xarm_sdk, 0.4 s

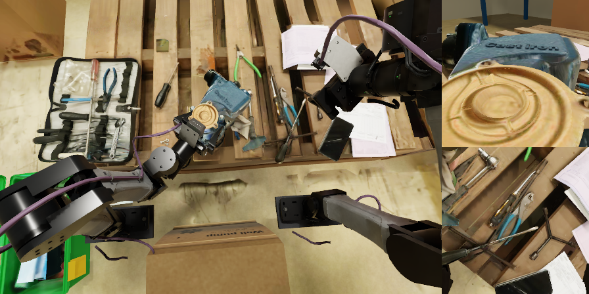R 286 -270 307, 46 13 -88, 67 -70 25, 90. L 268 10 162, 77 -64 -6, -64 -77 0, 85. Camera 50 2 722, 24 -4 -97, -6 -100 3
right.set_servo_cartesian([285.8, -269.9, 307.2, 164.1, -24.0, 50.7])
right.set_gripper_position(850)
left.set_servo_cartesian([268.0, 9.9, 161.8, 179.6, -86.5, -39.2])
left.set_gripper_position(802)

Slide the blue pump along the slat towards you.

right.set_servo_cartesian([296.8, -219.6, 293.6, 159.1, -14.5, 81.1])
right.set_gripper_position(806)
left.set_servo_cartesian([230.3, 10.3, 154.3, 173.5, -85.2, -57.1])
left.set_gripper_position(431)
